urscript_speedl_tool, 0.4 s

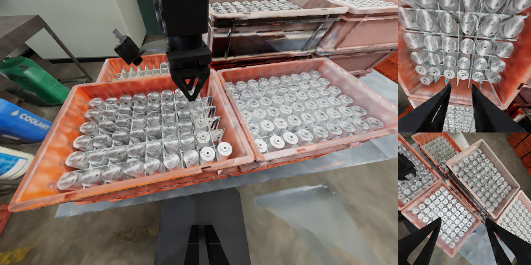R 277 -83 314, -33 83 45, 55 -22 81, 84. L -20 176 211, 3 100 -9, -23 9 97, 39. Base. Camera 444, 0 87 50, 100 0 0

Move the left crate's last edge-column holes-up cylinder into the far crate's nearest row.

speedl(in_tool([0.000, 0.000, 0.000, 0.00, 0.00, 0.00]), a=5) # right
rq_move(40) # right
speedl(in_tool([-0.035, -0.114, 0.002, 0.01, -0.01, 0.00]), a=5) # left
rq_move(157) # left
set_base([0.000, 0.000, 0.000])
